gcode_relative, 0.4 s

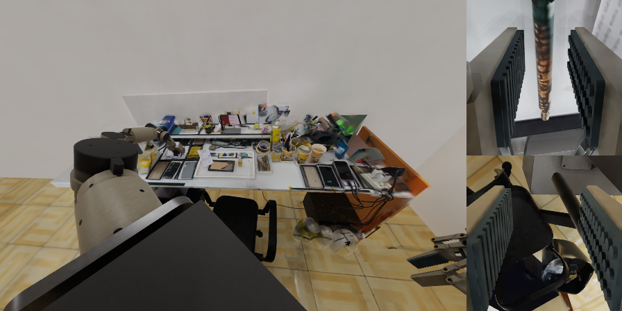R 405 -153 321, -23 24 -94, -97 -13 21, 29. L 380 947 26, 30 47 -83, -71 70 14, 19. Base. Head 46 43. Camera 104 39 712, 49 57 -66, 72 -70 -7

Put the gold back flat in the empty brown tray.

T1 G91 G1 X0.0 Y0.0 Z0.0 A0.0 B0.0 C0.0 S29.8
T2 G91 G1 X-3.6 Y-4.2 Z10.6 A0.0 B0.0 C0.0 S20.5
